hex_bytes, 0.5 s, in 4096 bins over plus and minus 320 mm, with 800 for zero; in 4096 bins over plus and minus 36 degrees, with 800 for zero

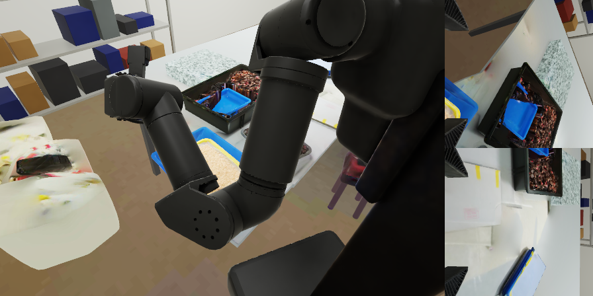R 636 411 934, -51 59 63, 76 -4 65, 108. L -186 414 664, 9 57 82, 99 -1 -11, 108. Camera 657, 0 67 74, 100 0 0

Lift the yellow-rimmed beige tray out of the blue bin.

81E76D81C8508D76AF9257D28247F57257B6996947
